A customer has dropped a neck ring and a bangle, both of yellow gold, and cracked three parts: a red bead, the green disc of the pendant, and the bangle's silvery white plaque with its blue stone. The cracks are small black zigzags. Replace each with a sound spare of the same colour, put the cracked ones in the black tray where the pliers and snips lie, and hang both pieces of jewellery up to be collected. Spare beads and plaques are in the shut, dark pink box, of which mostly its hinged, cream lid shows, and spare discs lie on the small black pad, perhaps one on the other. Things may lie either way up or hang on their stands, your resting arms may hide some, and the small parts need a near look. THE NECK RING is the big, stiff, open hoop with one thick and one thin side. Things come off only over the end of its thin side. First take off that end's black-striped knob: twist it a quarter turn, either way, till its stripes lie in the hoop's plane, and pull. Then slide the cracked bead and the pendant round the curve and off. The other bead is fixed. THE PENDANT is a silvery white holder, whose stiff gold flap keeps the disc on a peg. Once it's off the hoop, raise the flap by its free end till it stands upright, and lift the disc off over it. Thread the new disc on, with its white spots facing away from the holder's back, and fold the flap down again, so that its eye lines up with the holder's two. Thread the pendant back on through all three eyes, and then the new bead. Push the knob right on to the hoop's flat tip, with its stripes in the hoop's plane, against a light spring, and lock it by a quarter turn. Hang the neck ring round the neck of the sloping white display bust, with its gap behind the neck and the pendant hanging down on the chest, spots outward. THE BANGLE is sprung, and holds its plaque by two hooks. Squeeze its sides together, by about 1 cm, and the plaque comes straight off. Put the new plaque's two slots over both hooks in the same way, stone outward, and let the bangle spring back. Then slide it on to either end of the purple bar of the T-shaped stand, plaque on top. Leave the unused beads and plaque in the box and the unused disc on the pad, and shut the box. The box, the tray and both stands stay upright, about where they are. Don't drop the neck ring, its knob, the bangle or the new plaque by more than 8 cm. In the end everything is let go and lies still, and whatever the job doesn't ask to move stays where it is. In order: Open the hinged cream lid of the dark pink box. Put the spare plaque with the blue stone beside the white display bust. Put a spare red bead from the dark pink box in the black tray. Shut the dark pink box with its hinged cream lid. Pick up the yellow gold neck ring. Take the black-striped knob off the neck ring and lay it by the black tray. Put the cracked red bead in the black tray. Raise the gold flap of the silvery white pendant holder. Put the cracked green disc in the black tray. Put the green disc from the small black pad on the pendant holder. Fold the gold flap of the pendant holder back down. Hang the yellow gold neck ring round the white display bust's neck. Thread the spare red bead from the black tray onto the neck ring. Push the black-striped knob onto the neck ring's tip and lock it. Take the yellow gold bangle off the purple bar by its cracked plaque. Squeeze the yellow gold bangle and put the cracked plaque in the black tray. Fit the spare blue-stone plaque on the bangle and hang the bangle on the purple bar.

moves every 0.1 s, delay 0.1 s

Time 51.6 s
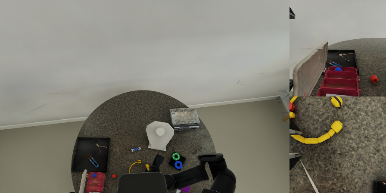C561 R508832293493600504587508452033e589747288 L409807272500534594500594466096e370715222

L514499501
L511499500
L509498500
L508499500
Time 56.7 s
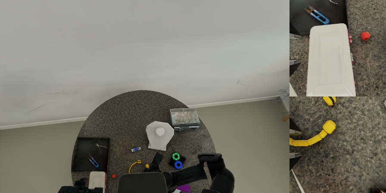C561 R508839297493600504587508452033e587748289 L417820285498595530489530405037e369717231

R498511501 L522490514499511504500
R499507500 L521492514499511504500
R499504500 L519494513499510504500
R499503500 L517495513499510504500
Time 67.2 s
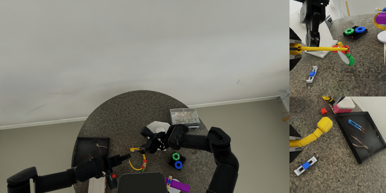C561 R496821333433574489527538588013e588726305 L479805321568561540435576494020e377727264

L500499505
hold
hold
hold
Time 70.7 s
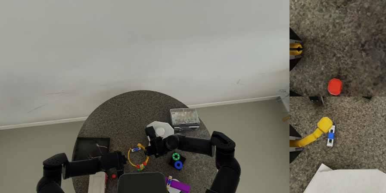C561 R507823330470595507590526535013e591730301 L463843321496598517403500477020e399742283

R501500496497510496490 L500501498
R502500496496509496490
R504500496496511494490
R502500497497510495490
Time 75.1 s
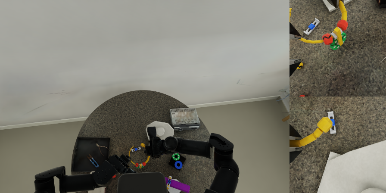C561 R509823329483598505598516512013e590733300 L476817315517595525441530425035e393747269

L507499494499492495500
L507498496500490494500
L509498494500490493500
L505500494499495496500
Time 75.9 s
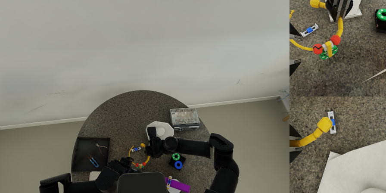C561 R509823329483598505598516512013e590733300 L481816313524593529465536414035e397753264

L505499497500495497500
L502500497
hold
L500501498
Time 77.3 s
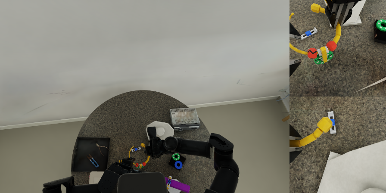C561 R509823329483598505598516512013e590733300 L485817313526589537474544414035e400757261

L510520497503498499500
L505512503
L502509502
L500503503
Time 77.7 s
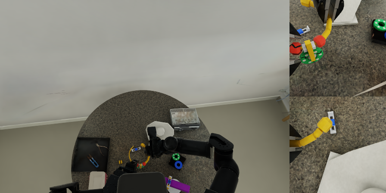C561 R509823329483598505598516512013e590733300 L489823312527586542476549416035e404761257

L500501502
L500500502500500500482
L500500502500500500482
L499500502500500500487
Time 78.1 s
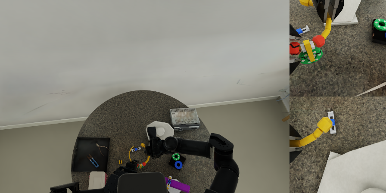C561 R509823328483598505598516512013e590733300 L490824312527586542476549416027e405761257

L499500501500500500495
L499500501500500501495
L499500501500500501495
R500499502501494500490 L496499500494501501505
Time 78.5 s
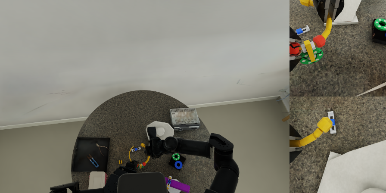C561 R509823329483598505598516512013e590732300 L490824313527587542476548416022e405761258

R499499503502489500490 L493499498488501502500
R498498506503486500490 L490497502492507503500
R498498506503485500490 L491496503498515503500
R498498506502485499490 L488497504500518503500
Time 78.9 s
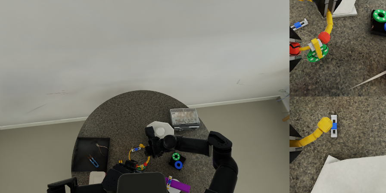C561 R509823329482598505595516528013e588731302 L488824311528592529468538413022e402758261

R498498505502485499490 L489497504499518503500
R497498505503484500490 L489497505499517504500
R497498505502484500490 L489497506500517504500
R496499504502485499490 L490498506500518503500
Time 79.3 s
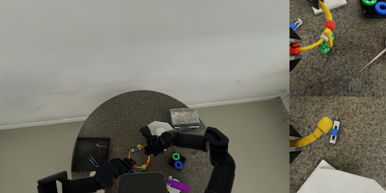C561 R508823331481598504586515549013e584728306 L485823312531593520445535424022e395751266

R496498504503485499490e489497506 L490498507499518503500
R495498503502484500490 L490498507499517504500
R494498503502485500490 L491497508499517504500
R494498503502485500490 L493498507498518504500
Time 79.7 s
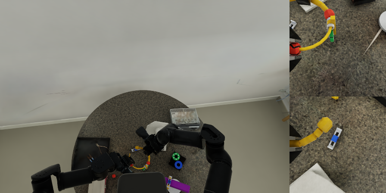C561 R506823332480598502573513567013e579726309 L482822313532594510426531441022e392745271

R494498502502484500490 L493498508498517504500
R494497502503485499490 L495497509498517504500e506494515
R493497502503485499490 L495498508498518504500
R495498500502487500490 L496498511498517503500
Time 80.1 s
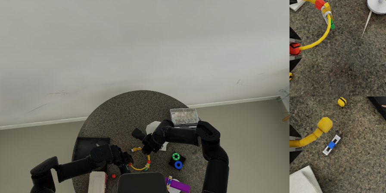C561 R503822332480598501557511582013e575723311 L480821314528596498411525461022e393741277

R496498500501490500490 L497498513498517503500
R498498500501494499490 L496498516499512502500
R499498500501497499490 L495497520500507502500
L495498521
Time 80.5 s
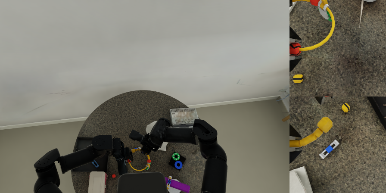C561 R502822332480598500547509588013e572721312 L479820319525596490405522479022e397739284

L495498522
L483499512500499500500
L471500504500498500500
L461504498500492503500
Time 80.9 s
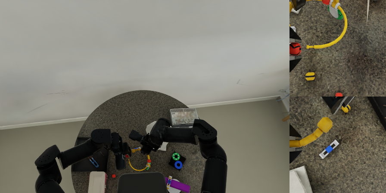C561 R502822332480598501546509588013e572721313 L474819325524596490404522480022e397737286

L462505496500487504500
L475505494499491503500
R500500499499503500490e503507497 L475505494499489503500
R500500497499507500490e505509495 L469506494499484504500
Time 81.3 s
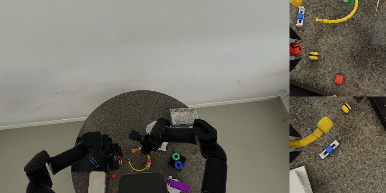C561 R502822332481598501546509588013e572721312 L462821324522597493408519467022e390734280

R500501498499506501490 L475506494499489503500
R501502496499510501490 L476506493499490503500e489501482
R501500494499516500490 L470506494499485503500e487499478
R501501494498511500490 L475506493499488503500
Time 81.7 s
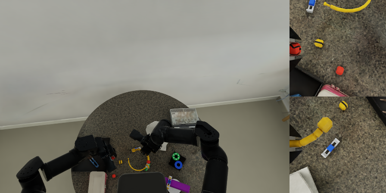C561 R502821331481598502557509582013e574724311 L451823323519598496415515450022e384733273

R500502494498511501490 L477505493499489503500
R500500494498516501490 L471506493499485504500
R502502494498512500490 L475505494499489503500
R502502494498512500490 L477505493499489503500
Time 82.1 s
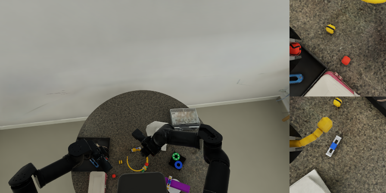C561 R503822329482598503571511570013e578728308 L440825321515599498425510435022e380731267

R501500494499516500490 L470506494499485503500
R501501494499512501490 L476505494498489503500
R501501493498512501490e510514489 L476505494498489503500
R502500493498516500490 L470506494499485504500
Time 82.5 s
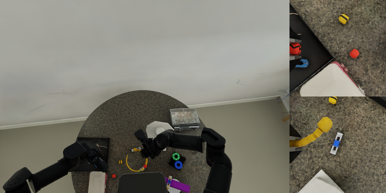C561 R503822327482598505582512556013e581731305 L431827319512599499437507423022e377729262

R501502493498511501490 L475505494499489503500
R501502492498511501490 L477505493499490503500
R501500494498517500490 L470506494499485504500
R501501493498512500490 L475505494499489503500
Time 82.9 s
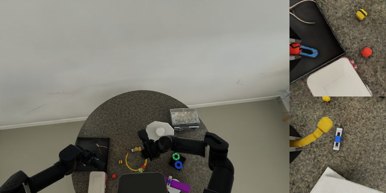C561 R504821325483598507591513539013e585735301 L421829318508600500452504412022e375727259

R501502493498509500490 L476505494499489503500
R502500495499512500490 L469507493499485504500
R501501495499509500490 L475505494499489503500
R501501493498511500490 L479507494499490502500
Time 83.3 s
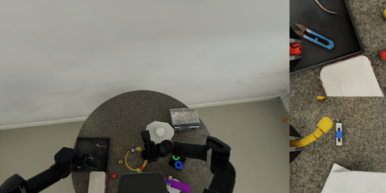C561 R504822323485599507596513524013e587738298 L410831316504600500468502405022e373725256

R501500494498514500490 L478509496499489503500
R501501493498511501490 L479508495499491503500
R502501493498510501490 L489510497499495501500
R502500494499512500490 L493513498499497501500
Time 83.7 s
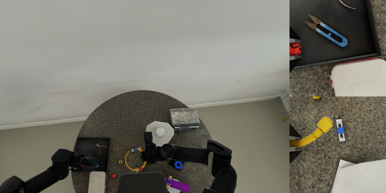C561 R504822321486599508599514509013e589741295 L403834315501600500481500402022e373725255

R501501494499511500490e503511488 L496514498e504511498
R501501494499507500490 L497511497500499501500e503509497
R501501495498507500490 L498510497
R501501496499508500490 L500508498
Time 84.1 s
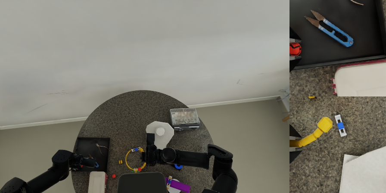C561 R505822319487599508599513496013e590744291 L401838315500600500483500401022e374728255

R501501497499508500490 L501508499
R502501496499507500490 L500508498
R501500496499507500490 L500508497
R501500497499506500490 L500507497
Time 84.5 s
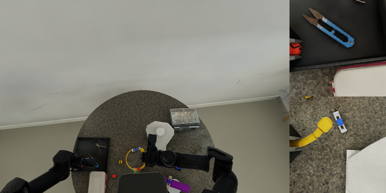C561 R505822318488599509598513486013e591745289 L401841315500600501484501401022e375730255

R501500498 L501505498
L500503498
L500501498499500500514
L500501498499500500512
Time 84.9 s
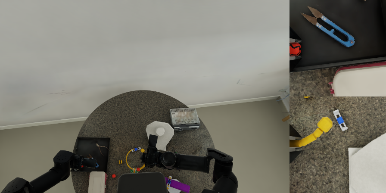C561 R505822317488599509597513482013e591746288 L401842315500600501484501401023e376731255

L500501498499500500509
hold
hold
hold
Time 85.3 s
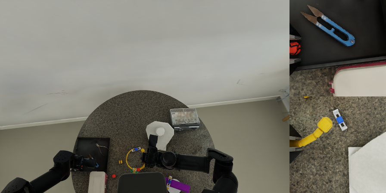C561 R505822317488599509597513482013e591746288 L401842314500600500484500401033e375730255

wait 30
R500500497499507500490 L502485500
R501500494499515500490 L504470500501499499500
R500501492499510500490 L502475503
R499501491498508500490 L506476501502497499500
R500500494498512500490 L513471498502495498500
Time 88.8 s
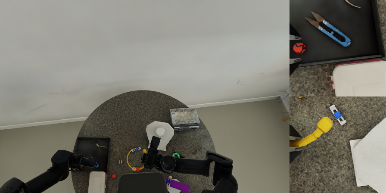C561 R506822316490599509594512467013e591749285 L402834314501600500485500401033e373726253

R499500493498512501490 L514470499503496497500
R499501491498512501490e499503497 L518474498503495495500
R500500491498515500490e497504498 L523475497504492494500
R499500492499510500490 L519482498503494496500
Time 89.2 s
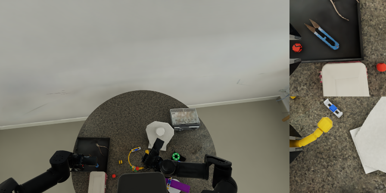C561 R507822314492599509585511449013e591751282 L409824313507600504494504400033e371721251

R498500493499509501490 L523489497502494495500
R499501492498512500490 L530492496503490492500
R498500492498511500490 L530492496503491492500
R498500492499511501490e495502502 L530495495502492492493
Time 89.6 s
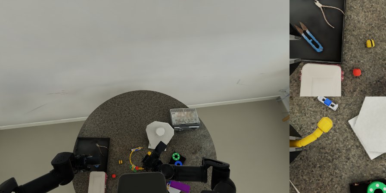C561 R507822312494599508576510436013e589753281 L420819311515598509507508401033e370720250

R499500492499514501490e494501503 L534497496502490491493
R499500494499510500490 L530498496502492493495
R497499496499504500490 L530497496502492493495
R499500497500502500490 L534497495503490491500
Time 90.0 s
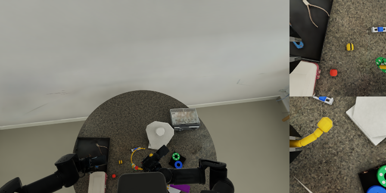C561 R507822310494600508565510424013e588754281 L432818309524596514520509403027e371723250

R499500498 L529498496502492492500e505515494
R499501498e499492512 L528499495502492492495e506517492
R499500499e498490515 L533498494502489491500
R499498503 L529498493501491492500
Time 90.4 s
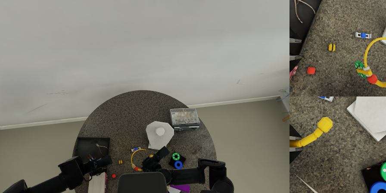C561 R507822308494600507563509423013e587753282 L444817308533592522534509407022e373728248

L529498495502491492500
L533498495503490491500
Re499490513 L530498494502492492500
Re498489515 L529498494501492493500
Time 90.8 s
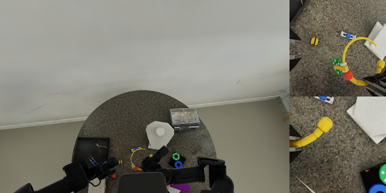C561 R507822308494600507563509423013e587752284 L457816306540587529548507412020e376735245

R500498503 L530498496502491492500
L529498495502491492500
L515500496500495496500
Re498492511 L513499496500496496500
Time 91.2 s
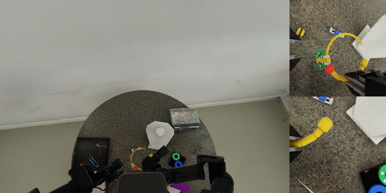C561 R507822309494600508564510423013e587750287 L467816304545582536558504419020e380742242

Re498491512 L513499499501496496500
R500498502 L514500497501496496500
L511500498501496497500e509511490
L509500497500497498500e508509491
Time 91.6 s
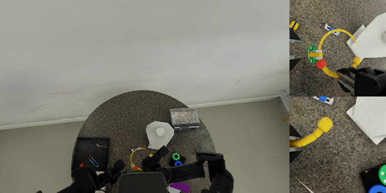C561 R507822309494599508564510424013e587748289 L473815304547579540562502422020e383745240

L507499498500497498500
Re498492509 L506499499
Re498492510 L506499499501498498500
R500499502 L506500499501498498500
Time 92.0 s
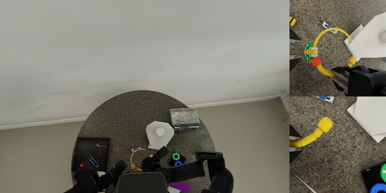C561 R507822309494600507563509423013e586747290 L476815303548577542565501424020e385748237

L505501498
L502501498
hold
hold
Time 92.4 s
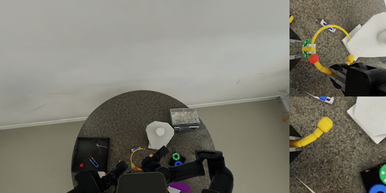C561 R507822309494600508564510423013e586746291 L477815303548577542566500425020e386749237

hold
hold
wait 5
L510501509496499503500
L519503518493500505500
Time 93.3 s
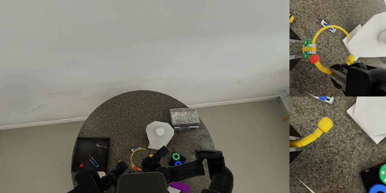C561 R507822309494600508564510423013e586746292 L477816302547578541566500425020e387750237

L522499524496500502500
L514503518499500501500
L508506508
Re499495506 L505505504
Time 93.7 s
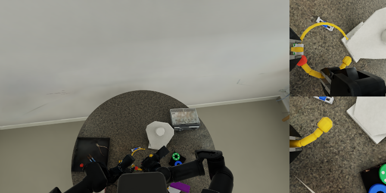C561 R507822309494600508564510423013e586746292 L483818309544582537566498425020e396758244

Re499495506 L503502502
R500498502 L502500500
L502500500500500500480
L502500500500500500480
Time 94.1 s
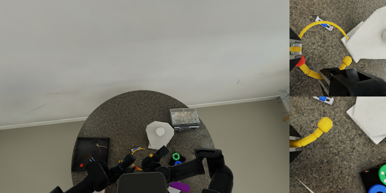C561 R507822309494599508564510423013e586745293 L484818309544582537566498425016e397759245

L501500500500500500489
L500500501500500500492
L500500501500500500492
L500500500500500500492
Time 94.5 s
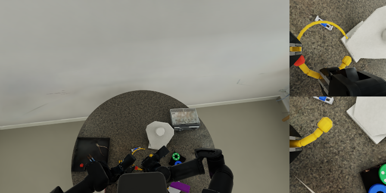C561 R507822309494600508563510423013e586745293 L484818309544582537566498425009e398759245

R503501502500492500490 L499500500500498500492
R505501505501484500490 L498499501501495500492
R508501509502481500490 L498498503502498500492
R508501509502481500490 L498499502503502500492
